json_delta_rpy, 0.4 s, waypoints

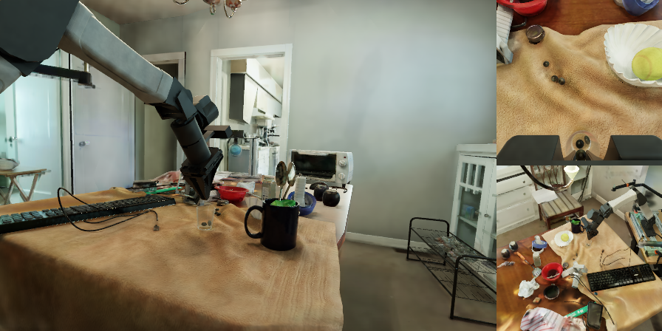R 513 150 97, 57 19 -80, 32 -95 1, 11. Camera 177 -388 235, 67 74 -9, 74 -67 5

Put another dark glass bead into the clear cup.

{"arm": {"position": {"x": 1.5, "y": -1.1, "z": -15.2}, "rotation": {"roll": -0.4, "pitch": 1.2, "yaw": 0.0}, "grip": 0.00}}
